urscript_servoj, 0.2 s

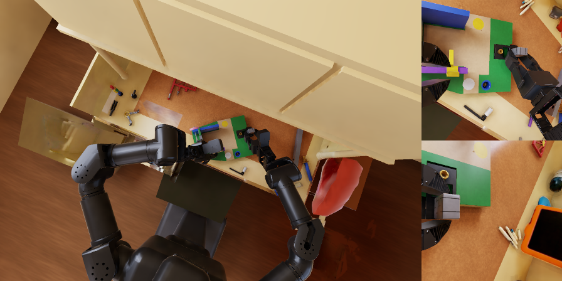R joints 92 -147 -74 -74 -95 26 -1, 649 -88 42, 53 45 -72, 60 -80 -6, 37. L joints -96 42 -84 -103 107 68 17, 480 53 160, 28 -40 -87, -81 -58 1, 18. Camera 413 46 1126, 11 4 -99, 38 -93 0
servoj([1.5994, -2.5600, -1.2933, -1.2831, -1.6655, 0.4515, -0.0179]) # right
rq_move(154) # right
servoj([-1.6774, 0.7412, -1.4574, -1.7993, 1.8730, 1.1784, 0.2982]) # left
rq_move(207) # left

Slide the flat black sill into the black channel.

servoj([1.5985, -2.5578, -1.2984, -1.2850, -1.6617, 0.4420, -0.0206]) # right
rq_move(126) # right
rq_move(205) # left
